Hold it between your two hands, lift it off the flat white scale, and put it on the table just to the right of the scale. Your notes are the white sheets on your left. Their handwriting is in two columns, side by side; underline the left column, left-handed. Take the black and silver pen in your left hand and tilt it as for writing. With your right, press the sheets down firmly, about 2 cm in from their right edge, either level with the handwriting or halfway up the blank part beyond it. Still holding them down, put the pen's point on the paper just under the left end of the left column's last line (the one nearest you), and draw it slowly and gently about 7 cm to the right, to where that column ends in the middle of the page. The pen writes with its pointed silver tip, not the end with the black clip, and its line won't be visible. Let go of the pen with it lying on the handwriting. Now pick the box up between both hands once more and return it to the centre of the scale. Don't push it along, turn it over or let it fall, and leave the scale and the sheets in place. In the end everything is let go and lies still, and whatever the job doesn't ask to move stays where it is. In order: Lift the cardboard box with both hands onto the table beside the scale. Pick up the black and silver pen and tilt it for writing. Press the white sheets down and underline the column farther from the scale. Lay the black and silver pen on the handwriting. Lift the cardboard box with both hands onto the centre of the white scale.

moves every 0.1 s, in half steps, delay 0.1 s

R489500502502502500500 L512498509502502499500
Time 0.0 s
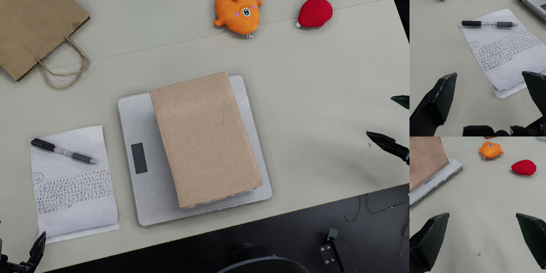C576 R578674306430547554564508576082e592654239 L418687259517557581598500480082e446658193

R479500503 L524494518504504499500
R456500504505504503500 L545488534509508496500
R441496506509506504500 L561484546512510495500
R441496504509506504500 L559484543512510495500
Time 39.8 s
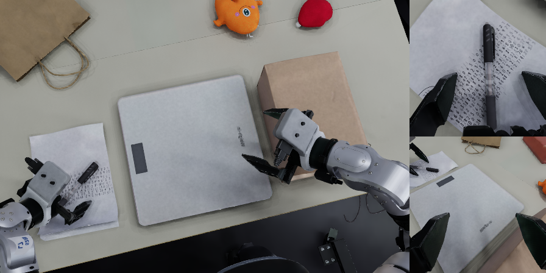C576 R521666296424551540547502588081e586655253 L436700278536582545580498440081e441656217

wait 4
R509500504502502500500 L500492500
R521500507502504500500 L499484498
R547498518503510503500 L504468501502500499500
R566494524507512506500 L511456505
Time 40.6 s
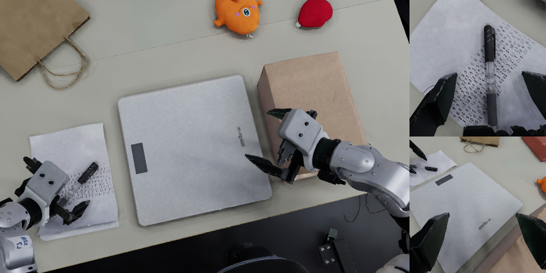C576 R523667296424551541549502587081e587655251 L436698278535582545580500439081e441655217

R552490523507510504500 L512466503503500495500
R552484525511510505500 L522466510506498491500
R560486525509512506500 L535462519511500488500
R575492529509514506500 L540458522511500488500
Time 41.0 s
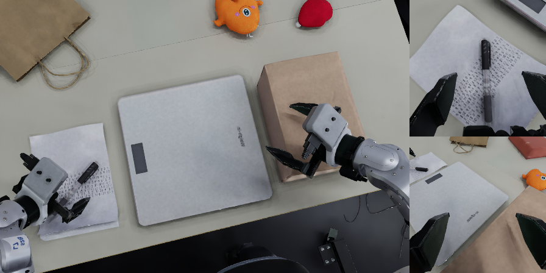C576 R533667300426548547554502584081e590654245 L439691279537580547579499439081e440654216

R577486531511514505500 L553464527514498487500
R579486532511514505500 L566468535518498486500
R577488531509514504500 L573472537518500484500
R577490529509514506500 L574480533516500485500
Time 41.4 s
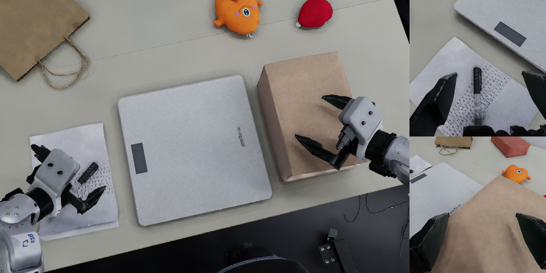C576 R548666305429543556562501578081e593654238 L449685285543572555579499439081e441656217

R578492527507516506500 L579486532516500485500
R578494527507516506500 L581490530516500485500
R578494527507516506500 L581490530514500487500
R578496525507514506500 L583492531513502489500
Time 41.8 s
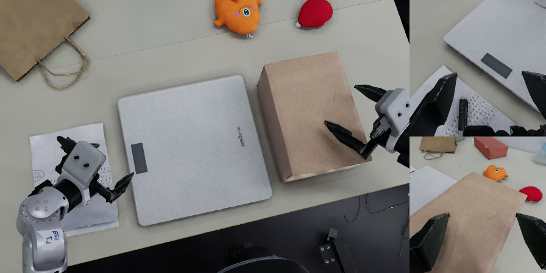C576 R560665310433539563569501573081e593654237 L461683290548563561579499439081e444661219

R581498524507514506500 L586498529513502489500
R554498515505510503500 L560502517508502492500
R548500516506510501500 L558502516508502492500
R547502518505510503500 L567500522508502492500
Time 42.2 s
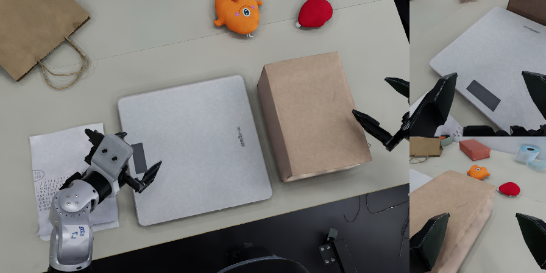C576 R572665313437535569574501567081e593654237 L473682295551556565579499439081e449666223

R562508523505512503500 L586498529511502488500
R542508514501508502500 L559500519508502494500
R531524510501508502500 L560502517508502494500
R524532512503508503500 L567500521510502492500
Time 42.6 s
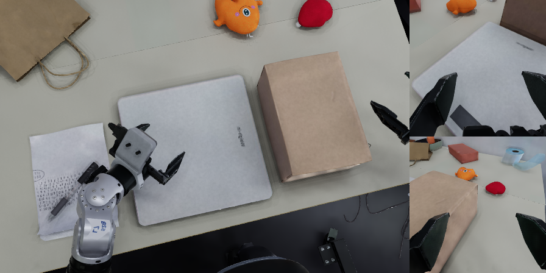C576 R581666317441532575579501562081e592654239 L483682299554549568579498439081e455670226

R529540515505510505500 L590496528515504489500
R518532509501506502500 L561498519510504494500
R511534507500506500500 L562500517510502494500
R502538507500504500500 L569500521510502492500
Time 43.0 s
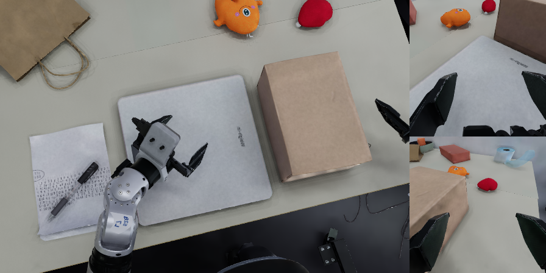C576 R585672319445528579582502557081e590657241 L494681303556542572579498439081e462673229

R502544509501506502500 L585496525513504491500
R502534507 L564498518510504494500
R499522504 L556500514509504496500
R498514501500500498500 L553498511507504496500
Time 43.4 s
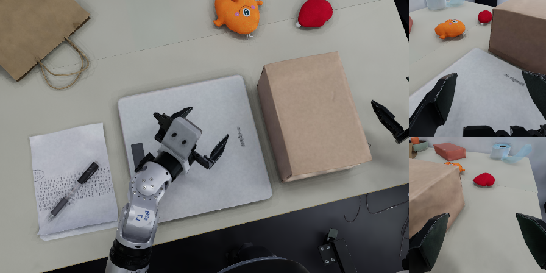C576 R586678320448527581585502553081e588660242 L503681307558535574579499439081e467675231

R496514501 L555496509508504494500
R495510503 L548496508507504496500
R495510503500500500500 L542496506505504495500
R494508501 L536498505505504497500
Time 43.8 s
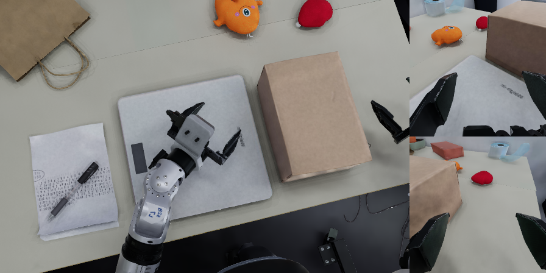C576 R587680321449527582585502553081e588660243 L509681309558531575579499439081e470676232

R494504501 L536496503505506497500
R494502501 L536496503505506497500
R494502501 L536494503505506497500
R494502501 L537494501503504497500
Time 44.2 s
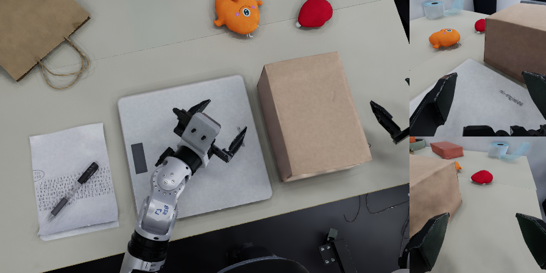C576 R587680321449526582585502552081e588661243 L512681311559529576579499439081e472676233

R492502500 L531494499503504497500
R494500501 L528494496502506499500
R496498501 L522494495502506499500
R496498499 L522494495
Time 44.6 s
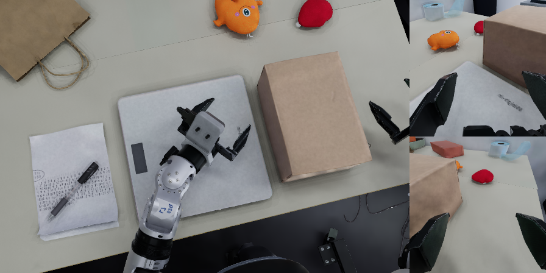C576 R586681321449527582585502553081e587661243 L513681311559528576579499439081e473676234

R496496499 L522494495
R498496501 L522496495
R500498500 L516496496
L511496498
